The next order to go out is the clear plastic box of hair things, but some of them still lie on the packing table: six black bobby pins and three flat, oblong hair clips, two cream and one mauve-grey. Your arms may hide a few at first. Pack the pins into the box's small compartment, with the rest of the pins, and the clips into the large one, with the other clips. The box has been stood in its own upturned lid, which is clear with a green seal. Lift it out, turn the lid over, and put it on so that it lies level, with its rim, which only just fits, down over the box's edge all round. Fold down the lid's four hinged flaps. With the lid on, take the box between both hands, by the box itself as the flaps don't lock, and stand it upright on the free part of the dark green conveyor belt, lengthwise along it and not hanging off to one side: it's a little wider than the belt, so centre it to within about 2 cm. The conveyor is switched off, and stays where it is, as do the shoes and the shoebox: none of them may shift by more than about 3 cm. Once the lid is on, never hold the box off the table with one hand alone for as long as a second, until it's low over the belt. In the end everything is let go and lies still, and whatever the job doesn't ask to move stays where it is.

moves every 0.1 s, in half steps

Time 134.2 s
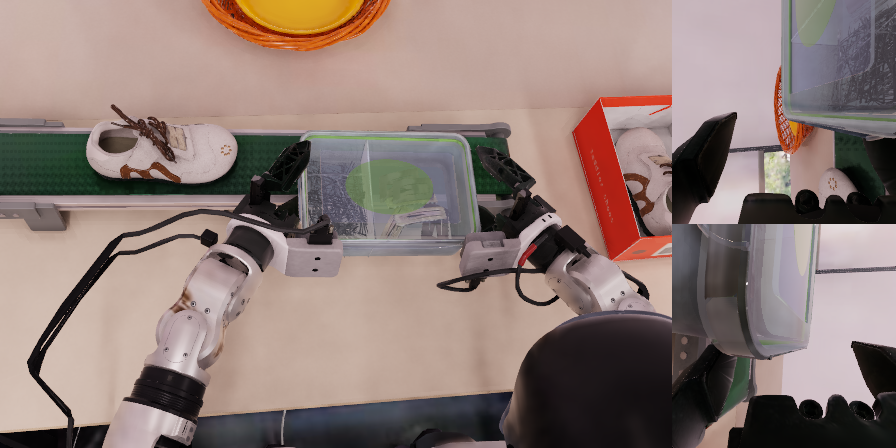C564 R562673357443526578491404525081e614659283 L514673351547523585497597475082e479660269

R452480562503484512500 L530492562502514491500
R451476558503482512500 L531488558504514491500
R452484547503484514500 L534496551504514491500
R454490537505484513500 L538500542504514491500
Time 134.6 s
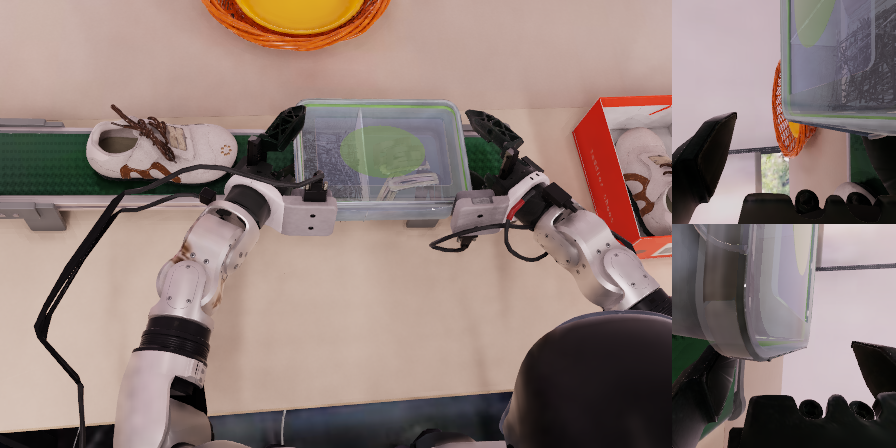C564 R561675369443527578491404526081e608658292 L512675363547524585498596474082e482659280

R452490531505484513500 L538500536506514492500
R452480514505484511500 L540492521506516492500
R452480506507484511500 L543492514508516492500
R450480505507484513500 L546490511508516492500
